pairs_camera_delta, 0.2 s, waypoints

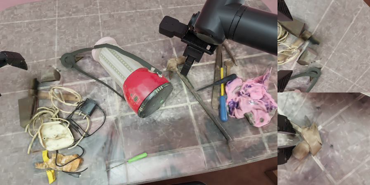R 173 -87 840, -3 37 93, 46 -82 34, 27. L -364 -36 674, 14 8 99, 73 -69 -5, 103. Camera 761, 0 -38 -92

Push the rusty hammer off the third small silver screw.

R: position x=-1 y=+0 z=+0 rotation rx=+0.1 ry=-0.1 rz=+0.0 grip=-1 | L: position x=+0 y=+0 z=+0 grip=+1
